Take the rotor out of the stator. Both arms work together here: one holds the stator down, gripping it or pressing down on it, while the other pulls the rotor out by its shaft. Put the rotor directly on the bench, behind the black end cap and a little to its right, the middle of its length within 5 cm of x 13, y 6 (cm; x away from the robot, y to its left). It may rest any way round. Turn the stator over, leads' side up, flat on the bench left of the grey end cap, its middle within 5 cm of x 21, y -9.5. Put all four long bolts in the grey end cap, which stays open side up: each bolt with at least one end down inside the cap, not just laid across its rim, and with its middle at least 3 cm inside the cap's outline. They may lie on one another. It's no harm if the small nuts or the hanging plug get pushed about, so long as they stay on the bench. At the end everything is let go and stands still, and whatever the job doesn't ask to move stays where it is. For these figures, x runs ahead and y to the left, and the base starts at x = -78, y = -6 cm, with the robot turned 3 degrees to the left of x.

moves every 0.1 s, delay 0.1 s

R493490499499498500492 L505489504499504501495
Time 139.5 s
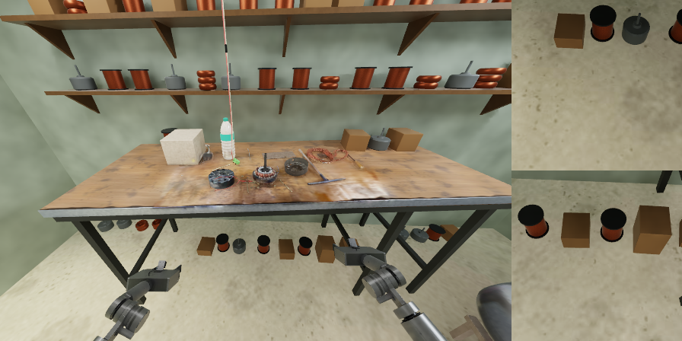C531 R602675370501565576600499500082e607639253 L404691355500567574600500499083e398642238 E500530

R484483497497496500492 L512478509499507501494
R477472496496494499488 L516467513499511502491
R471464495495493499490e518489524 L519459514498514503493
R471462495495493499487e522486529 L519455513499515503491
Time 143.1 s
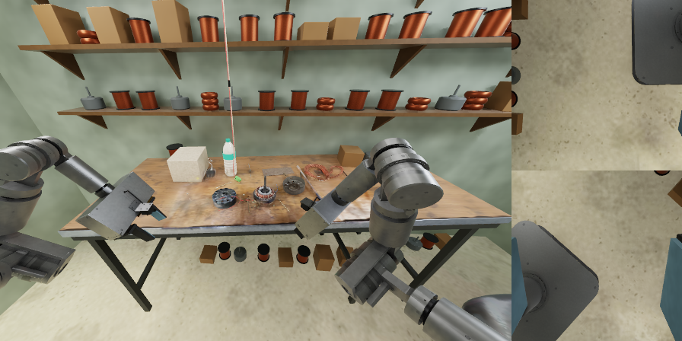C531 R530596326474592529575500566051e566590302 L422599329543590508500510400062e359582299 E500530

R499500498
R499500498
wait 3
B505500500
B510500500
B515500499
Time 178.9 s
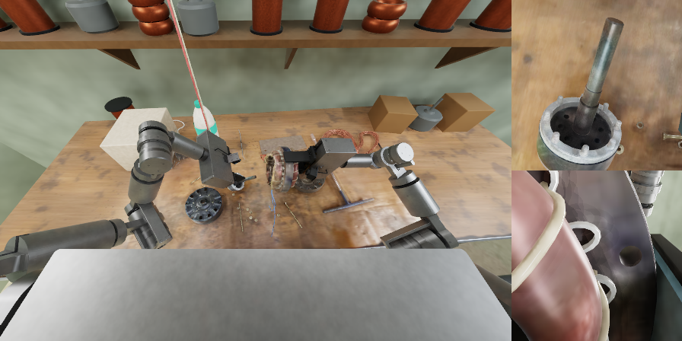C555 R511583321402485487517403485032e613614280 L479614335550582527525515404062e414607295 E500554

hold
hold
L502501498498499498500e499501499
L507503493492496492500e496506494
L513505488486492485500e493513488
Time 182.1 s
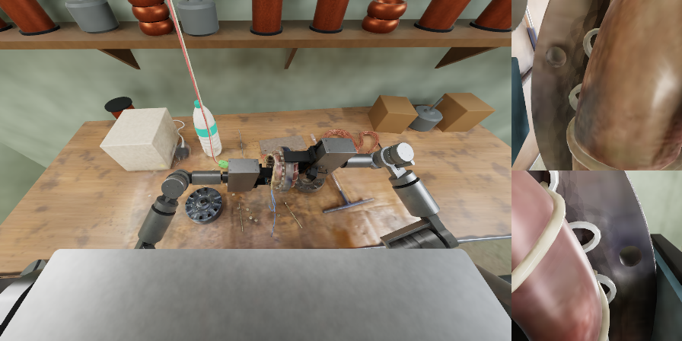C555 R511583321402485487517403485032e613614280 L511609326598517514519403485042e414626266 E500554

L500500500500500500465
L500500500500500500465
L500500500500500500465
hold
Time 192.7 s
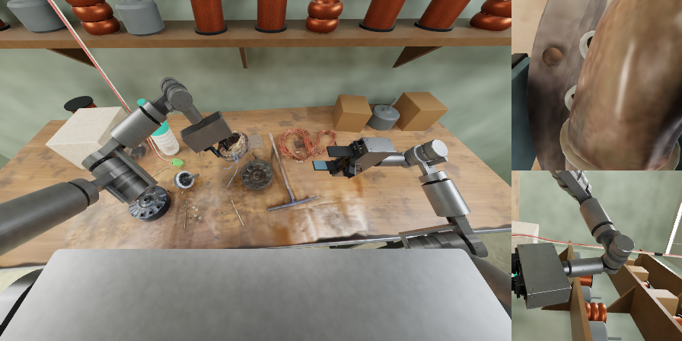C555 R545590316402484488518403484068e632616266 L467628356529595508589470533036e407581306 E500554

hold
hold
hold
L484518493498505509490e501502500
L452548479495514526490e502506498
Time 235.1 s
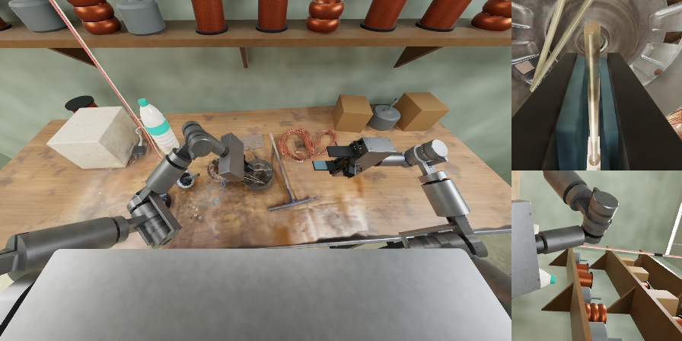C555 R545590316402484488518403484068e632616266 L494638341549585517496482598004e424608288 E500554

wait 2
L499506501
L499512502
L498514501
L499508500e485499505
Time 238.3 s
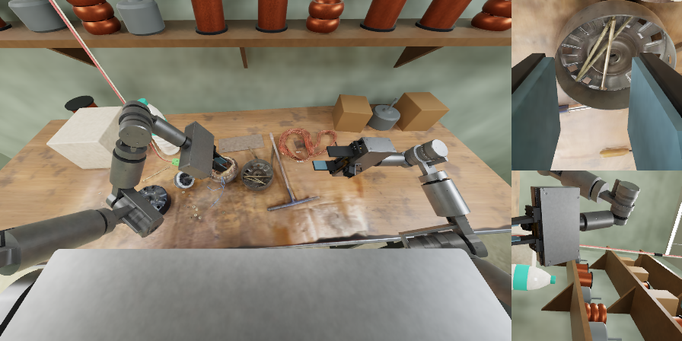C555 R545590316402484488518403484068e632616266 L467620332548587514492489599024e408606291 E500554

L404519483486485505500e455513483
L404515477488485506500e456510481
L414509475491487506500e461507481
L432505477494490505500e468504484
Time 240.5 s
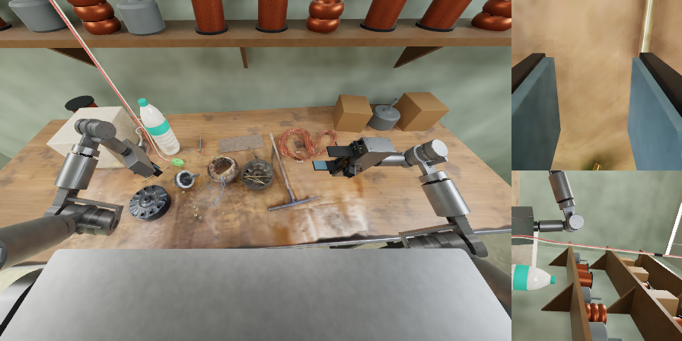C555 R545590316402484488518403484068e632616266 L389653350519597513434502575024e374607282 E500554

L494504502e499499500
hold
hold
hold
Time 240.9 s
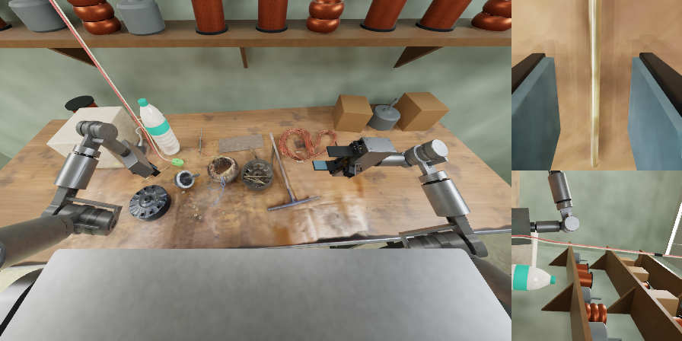C555 R545590316402484488518403484068e632616266 L386655351516598514433500574024e374606282 E500554

hold
L499501500500500500493
L499502500500500501493
L500502500
L500502500
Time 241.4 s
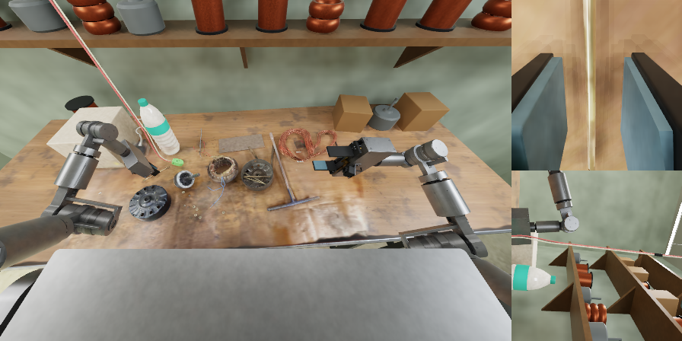C555 R545590316402484488518403484068e632616266 L385655351515598514433499574019e374606282 E500554

L499502500
L500503500e508503501
L500503500e509504501
L501503500
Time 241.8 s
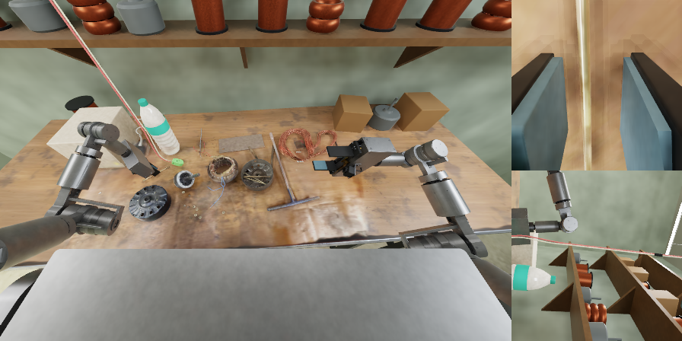C555 R545590316402484488518403484068e632616266 L385656352515598515433499574019e375607282 E500554

L500503500
L500502500
L500502500
L500503500
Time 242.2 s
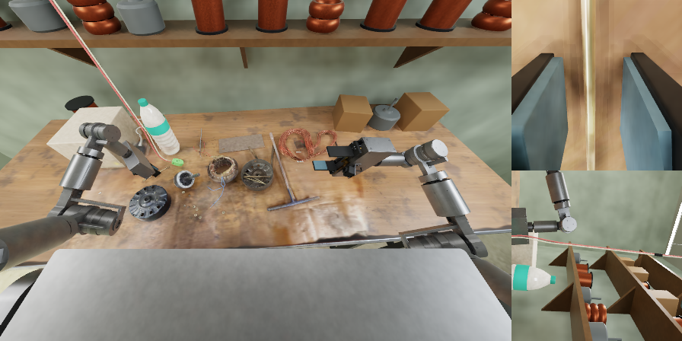C555 R545590316402484488518403484068e632616266 L385657351515598514433499574019e376608282 E500554

L500503500
L500503500
L500500500
L500500500
L500500500
L500499499
L500499499
hold
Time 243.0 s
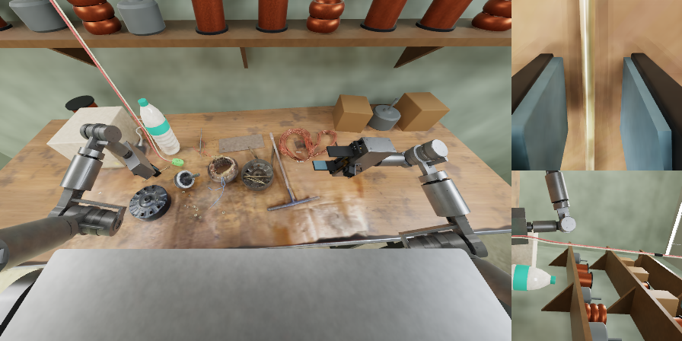C555 R545590316402484488518403484068e632616266 L385658352515598515433499574019e376608282 E500554

L500499500500500500482
L500500500500500500482
hold
hold
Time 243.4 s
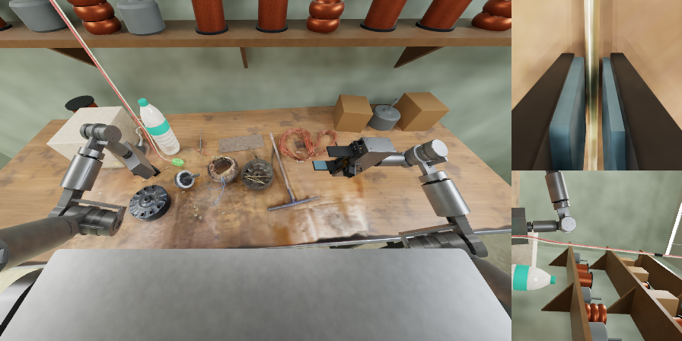C555 R545590316402484488518403484068e632616266 L385658351515598515433499574005e376608282 E500554

hold
L500489500
L500478500
L500466501
L500457501
L500454501
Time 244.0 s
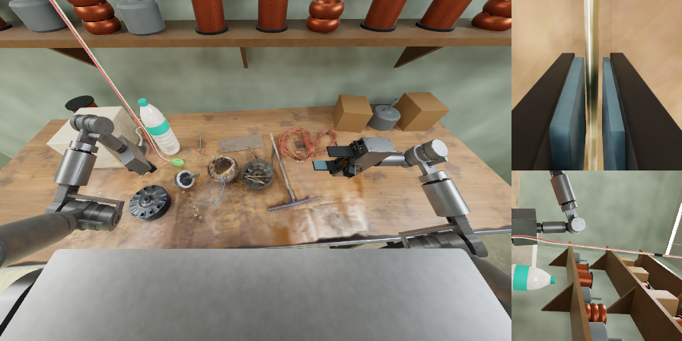C555 R545590316402484488518403484068e632616266 L386647351515598514433500575005e376604285 E500554

L500454502e508482518
L500474502e509490511
L501493502
hold
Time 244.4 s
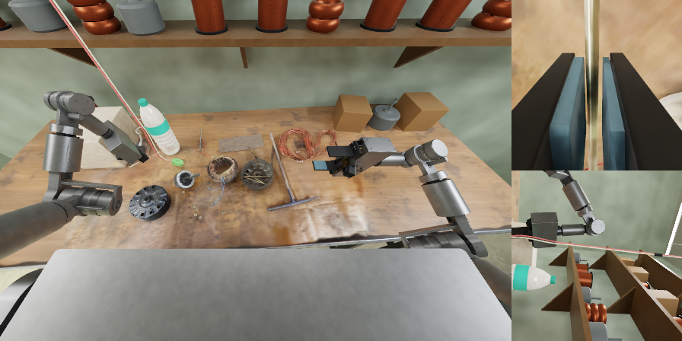C555 R545590316402484488518403484068e632616266 L386633352515598515433499574005e377599290 E500554

hold
L502501490498503499496e498502497
L505502465494510498496e491507490
L504502438489518498496e484512482
L499501423487524500496e481513478
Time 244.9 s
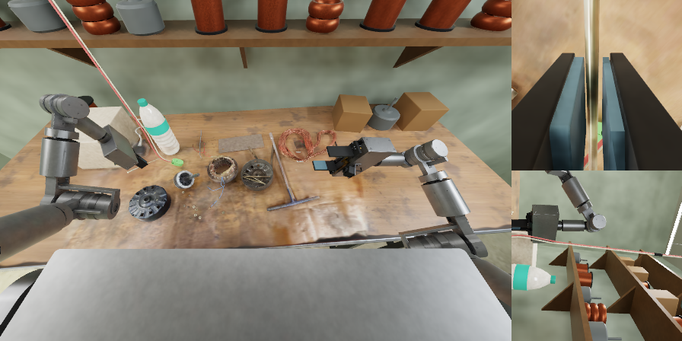C555 R545590316402484488518403484068e632616266 L387633340518598506442506581005e375600287 E500554

L493499429488523502496e483511480
L492499454492515502496e489506487
L496500483497506501496e495502494
L499500498
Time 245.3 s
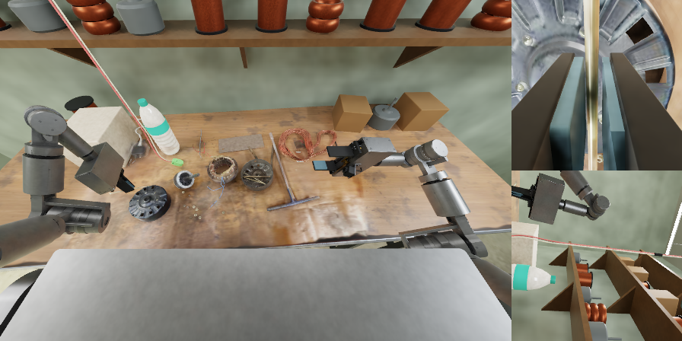C555 R545590316402484488518403484068e632616266 L385633316515598486465518592005e369604280 E500554

hold
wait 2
L539497507506513492496e512504505
L626483510518542474496e541511516
L682459486525562461496e563512522
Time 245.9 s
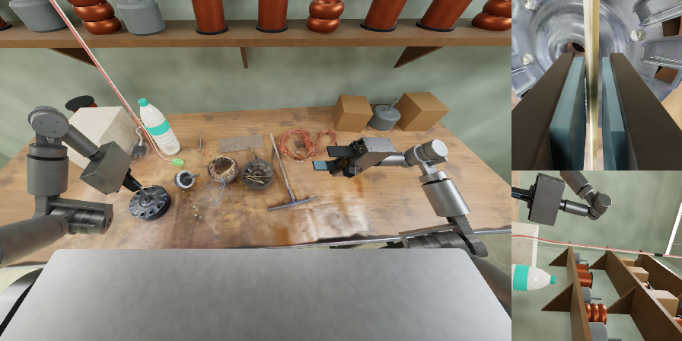C555 R545590316402484488518403484068e632616266 L401632318524597491486513598005e373605281 E500554

L608470480514537476496e539506513
L558478479508521486496e523502506
L536485486505513491496e514500504
L510496495501504498496
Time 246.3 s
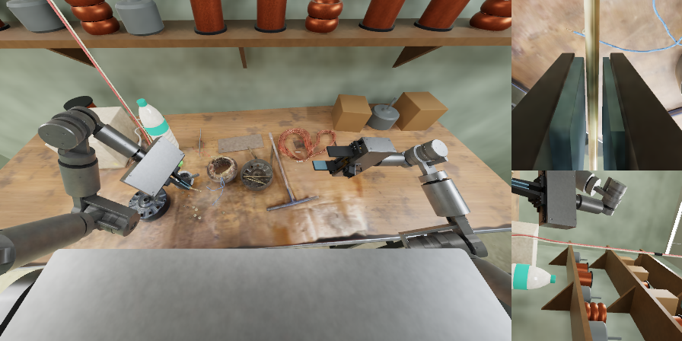C555 R545590316402484488518403484068e632616266 L445620310552585490539487591005e388608287 E500554

hold
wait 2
L507501504e503499502
L526504514501500498496e513498505
L549510526503502497496e525498508
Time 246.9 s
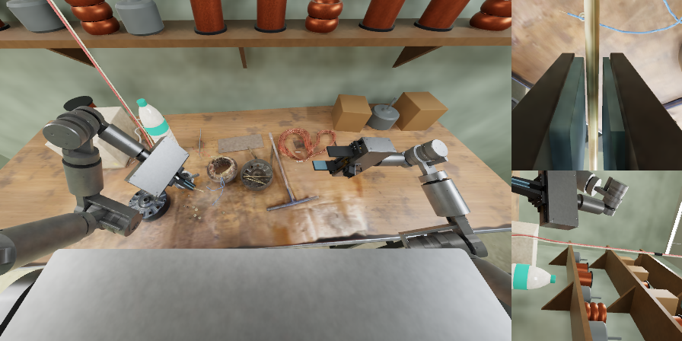C555 R545590316402484488518403484068e632616266 L450620312553584490540486591005e392608288 E500554

L565519535506503498496e534495511
L574525540511505500496e541493511
L575529540517507504496e544490510
L569528537522509506496e543489507
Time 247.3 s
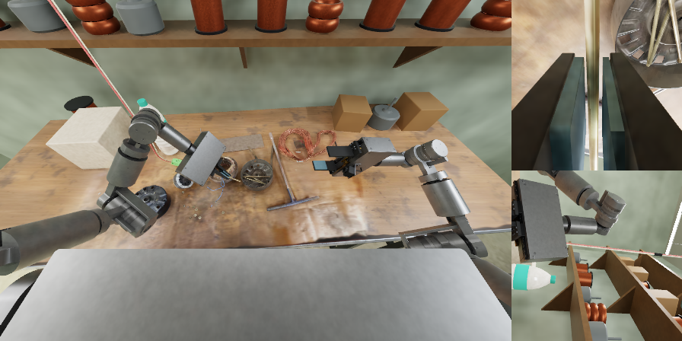C555 R545590316402484488518403484068e632616266 L478629328554584499545473585005e406606292 E500554

L558521532523510507496e539489505
L545514524519510506496e531489503
L527507514512507504496e519493501
L510503504504502502496e507497500
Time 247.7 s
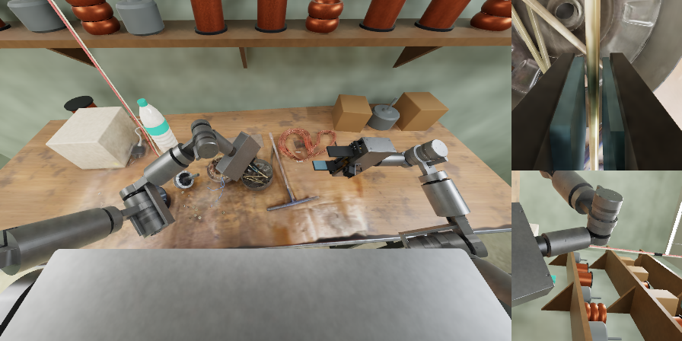C555 R545590316402484488518403484068e632616266 L501636341548586518559454567005e420602294 E500554

hold
hold
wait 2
L498505500
L496511501
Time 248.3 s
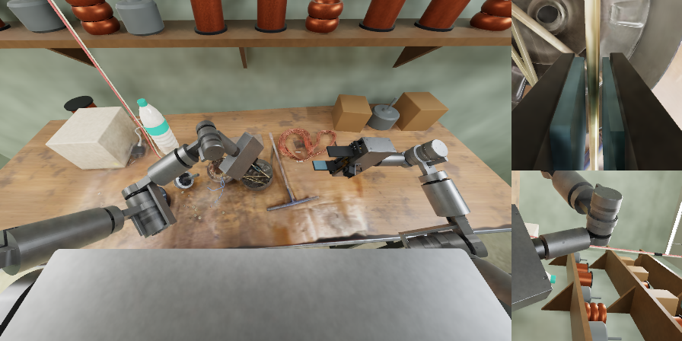C555 R545590316402484488518403484068e632616266 L502637342547586519560453565005e422601294 E500554

L496513501
L497508501
L499508500
L500512500
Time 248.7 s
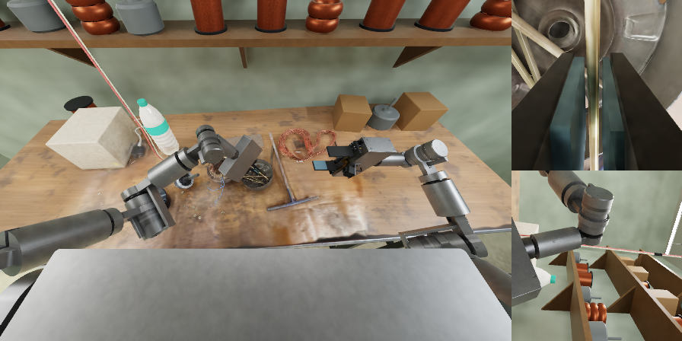C555 R545590316402484488518403484068e632616266 L501641342547586519560453565005e420603293 E500554

L500508499
L500502499501500500520
L500500500501500500520
L500501500500500500510
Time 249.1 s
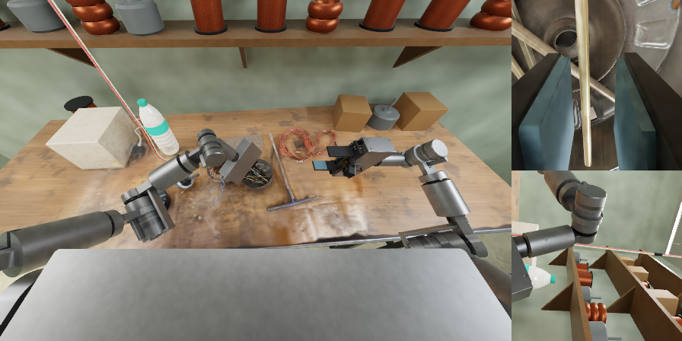C555 R545590316402484488518403484068e632616266 L501644342547586520560452564019e420604292 E500554

hold
hold
hold
L500487500
L500475500
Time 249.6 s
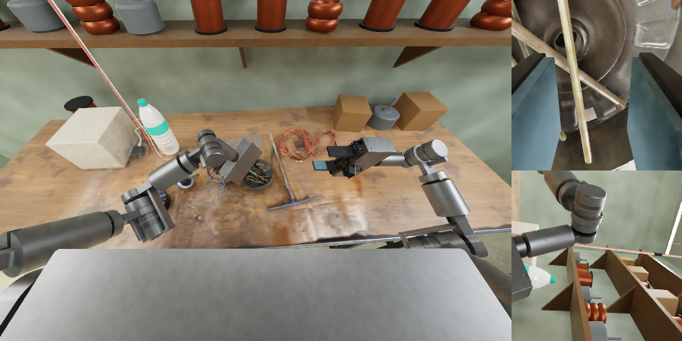C555 R545590316402484488518403484068e632616266 L501643342546586520560453564024e420604293 E500554

L500461500500500500520
L500451500500500500520
L502447502501500499526e500466519
L501446502501500499519e499462520
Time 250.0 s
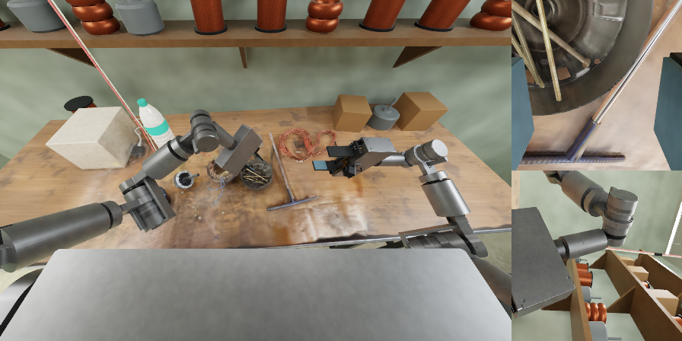C555 R545590316402484488518403484068e632616266 L501626342547586519560453565050e422595297 E500554

L499446502501500500526
L501447501500500500520
L501469501501500500507
L501492501e496491504
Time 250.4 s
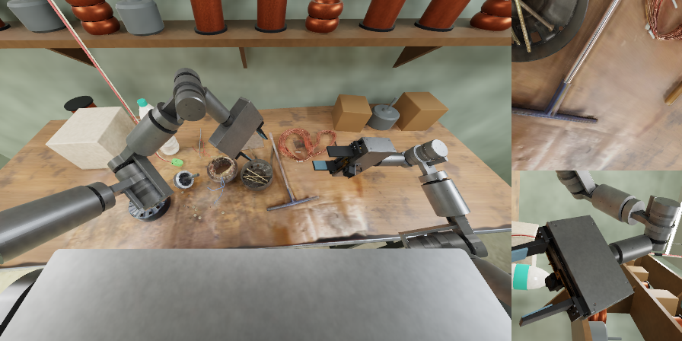C555 R545590316402484488518403484068e632616266 L501605342547586520560452564082e423581304 E500554

Le495496502
hold
hold
hold
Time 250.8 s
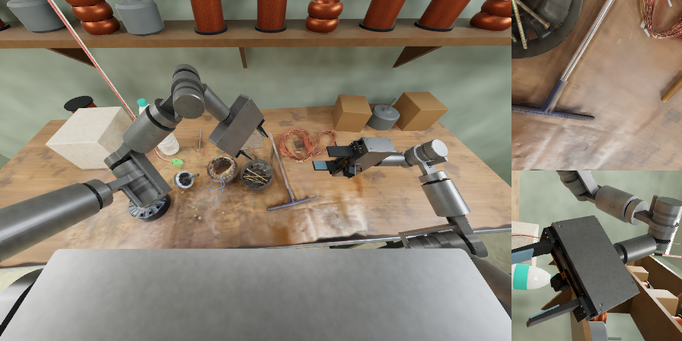C555 R545590316402484488518403484068e632616266 L501604342547586520560452564082e422579305 E500554

hold
hold
hold
hold
